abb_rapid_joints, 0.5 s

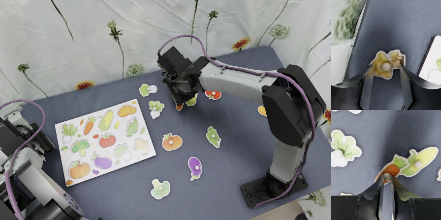R joints 29 110 76 -34 8 14, 361 -68 50, 39 6 -92, 22 -98 3, 12. L joints 28 99 48 -1 6 7, 347 422 23, 59 21 -78, 34 -94 0, 43. Camera -13 106 822, 41 -13 -90, -31 -95 0
T_ROB_R: MoveAbsJ [28.8,109.6,75.6,-34.1,7.5,14.2], vmax, fine, tool0;
T_ROB_R: g_MoveTo 12.4;
T_ROB_L: MoveAbsJ [28.2,98.9,48.3,-1.0,5.5,6.5], vmax, fine, tool0;
T_ROB_L: g_MoveTo 43.4;

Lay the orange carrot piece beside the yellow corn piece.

T_ROB_R: MoveAbsJ [28.5,115.8,78.4,-30.5,7.6,19.7], vmax, fine, tool0;
T_ROB_R: g_MoveTo 0.0;
T_ROB_L: g_MoveTo 43.8;
